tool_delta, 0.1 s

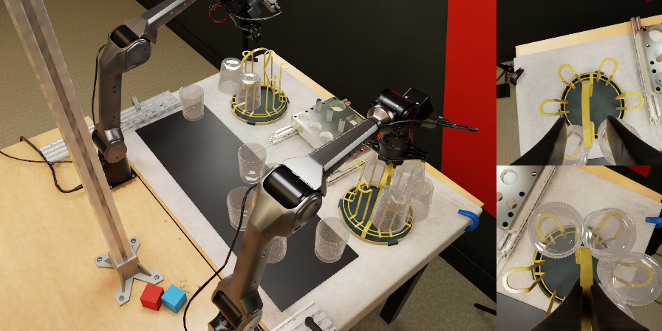R 344 759 711, 29 92 27, 86 -12 -50, 4. L 18 689 1156, 38 87 32, 50 9 -86, 37. Camera 969, 0 74 68, 100 0 0

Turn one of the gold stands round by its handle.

R503502496497500466496 L495503509498496501499
